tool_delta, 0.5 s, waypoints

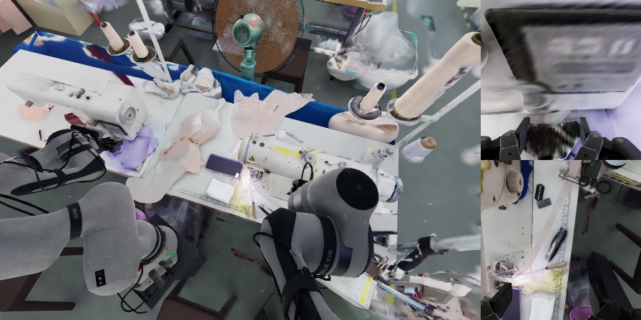R 143 679 152, -11 99 12, -23 10 -97, 89. L -582 905 521, 21 71 67, 95 0 -30, 62. Camera 920, 0 91 42, 100 0 0

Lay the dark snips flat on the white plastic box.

R500500500500500500500 L496501469500500500460
